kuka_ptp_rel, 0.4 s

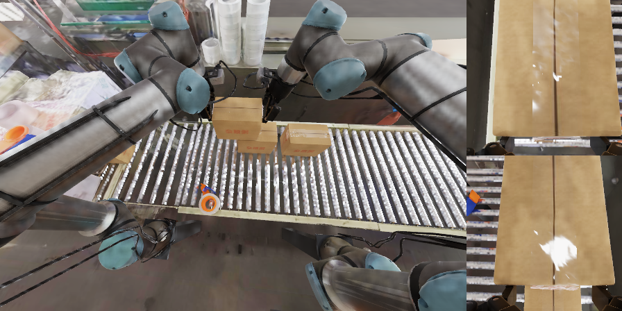R joints 107 -75 79 -98 -76 107, 536 -53 295, 0 26 -97, 100 0 0, 88. L joints 54 -80 85 -100 -97 -126, 535 161 292, 0 -16 -99, -100 0 0, 88. Camera 148 27 740, 39 6 -92, 8 -100 -4

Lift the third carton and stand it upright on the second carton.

R: PTP_REL {A1 -2.23, A2 -1.29, A3 1.47, A4 0.43, A5 0.17, A6 -2.31}
L: PTP_REL {A1 -1.82, A2 1.59, A3 -1.91, A4 0.10, A5 0.19, A6 -1.82}
